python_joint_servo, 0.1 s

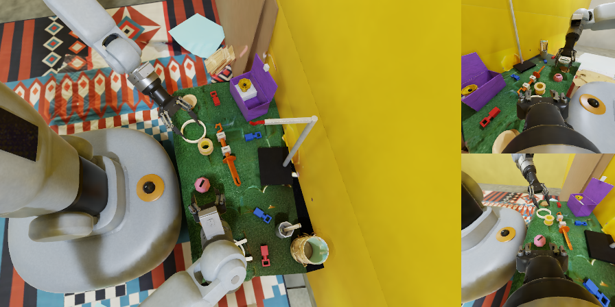R joints -42 45 -11 94 6 -11 -70, 374 -69 45, -10 69 -71, 99 15 0, 62. L joints 36 -11 47 -117 -51 -1 3, 368 138 67, 50 -65 -58, -80 -61 0, 63. Camera 422 -247 848, 7 34 -94, 98 -19 0
right.servo_j([-0.742, 0.782, -0.192, 1.644, 0.106, -0.198, -1.218])
right.gripper.move(0.062)
left.servo_j([0.637, -0.197, 0.829, -2.048, -0.886, -0.011, 0.044])
left.gripper.move(0.063)

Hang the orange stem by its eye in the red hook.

left.servo_j([0.636, -0.201, 0.828, -2.046, -0.886, -0.011, 0.044])
left.gripper.move(0.066)
